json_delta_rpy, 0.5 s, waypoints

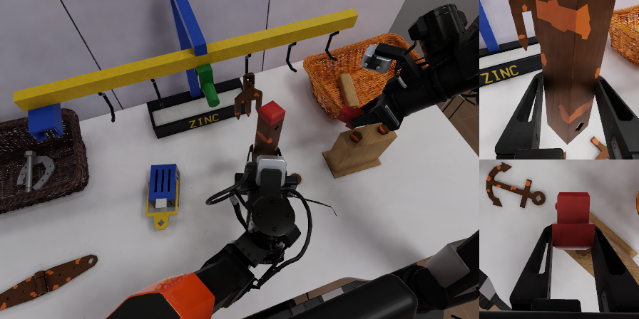R 324 -276 179, 31 46 -83, 59 -78 -22, 30. L 326 -87 162, 91 -38 -14, -39 -92 -3, 42. Camera 89 50 655, 43 -16 -89, -34 -94 0

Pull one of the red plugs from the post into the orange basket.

{"right": {"position": {"x": 69.9, "y": -100.1, "z": -20.0}, "rotation": {"roll": -21.0, "pitch": -5.5, "yaw": -15.4}, "grip": 0.00}, "left": {"position": {"x": 14.9, "y": -75.7, "z": -50.0}, "rotation": {"roll": 33.8, "pitch": -5.6, "yaw": 2.2}, "grip": 0.00}}
